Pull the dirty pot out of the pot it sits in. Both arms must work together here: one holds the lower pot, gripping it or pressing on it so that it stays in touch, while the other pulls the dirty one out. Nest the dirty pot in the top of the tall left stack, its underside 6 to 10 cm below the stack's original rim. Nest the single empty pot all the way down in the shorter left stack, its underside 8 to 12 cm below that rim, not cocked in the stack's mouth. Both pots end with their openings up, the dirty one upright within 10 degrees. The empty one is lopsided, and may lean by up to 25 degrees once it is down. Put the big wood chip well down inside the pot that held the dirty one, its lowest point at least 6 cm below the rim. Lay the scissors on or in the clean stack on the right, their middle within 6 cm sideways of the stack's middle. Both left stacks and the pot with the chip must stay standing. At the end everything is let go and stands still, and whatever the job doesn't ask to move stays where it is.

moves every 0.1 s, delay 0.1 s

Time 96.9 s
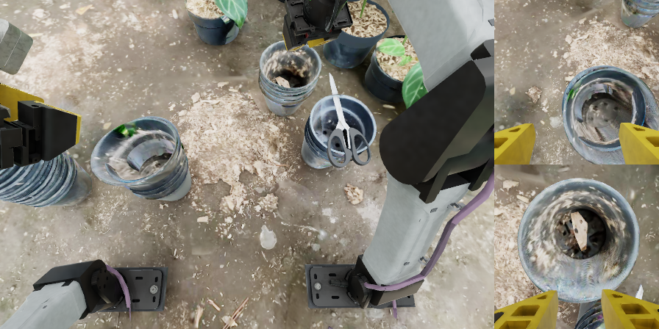C569 R529594352492596527596500528030 L439568295526575561591501459060

R504482485
R504480486504501500500
R504479486504501501500
R503478487504501501500
R503479490505501501500
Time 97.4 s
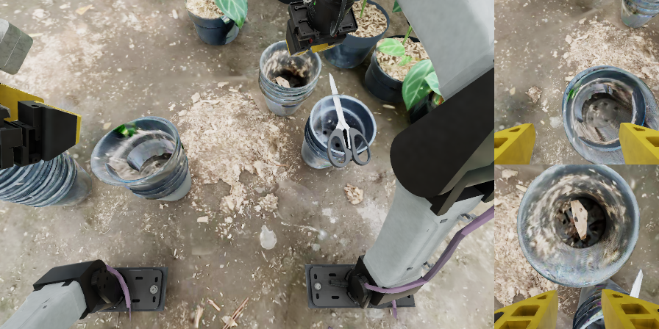C569 R530593347492596526596500528030 L439568295526575561591501459060

R502482491504501500540
R502485493503501500540
R501485496504501500540
R501485496504501500525
R501485496504501500515
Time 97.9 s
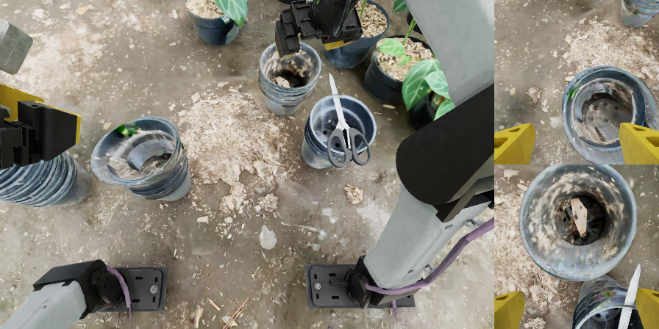C569 R530592346492596526596500528091 L439568295526575561591501459060

R501485496504501500500
R502487496503500500500
R502491497
R501497498
hold
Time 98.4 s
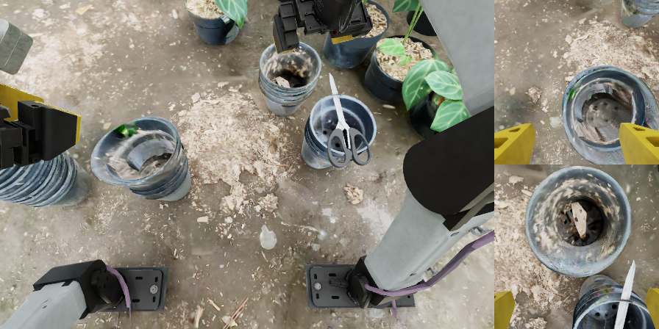C569 R530588346491595530596500528094 L439568295526575561591501459060

R500502500
R500502500
hold
R500502501
R500502502
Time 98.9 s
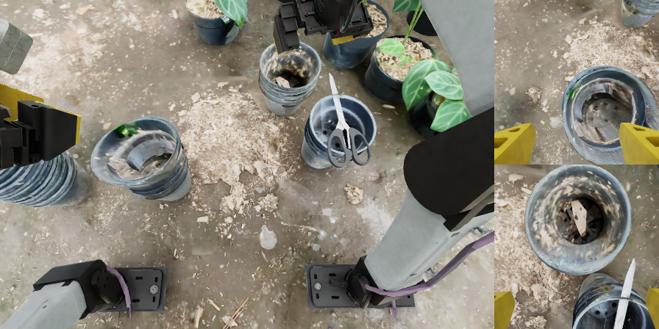C569 R531588345491595529596500528094 L439568295526575561591501459060

R500501502
R500501501
R500501502
R500501502
R500501502
hold
R500501501
R500502501
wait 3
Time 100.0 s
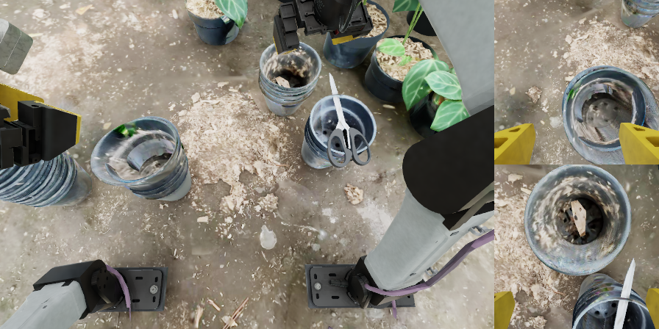C569 R531588345491595529596500528094 L439568295526575561591501459060

hold
hold
hold
hold
hold
